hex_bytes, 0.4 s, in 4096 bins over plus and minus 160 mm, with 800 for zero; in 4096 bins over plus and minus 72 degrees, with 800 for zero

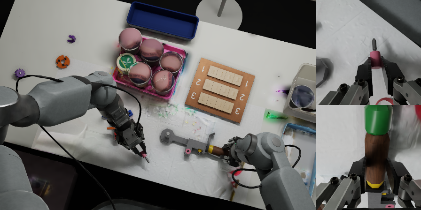R 215 1298 134, -26 96 7, -30 -1 -95, 28. L -51 1286 132, 38 77 -51, -82 3 -57, 13. Camera 1317, 0 97 22, 100 0 0

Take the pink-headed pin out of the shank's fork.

800800800800800800FFF7F77FB8118007FA7F4FFF
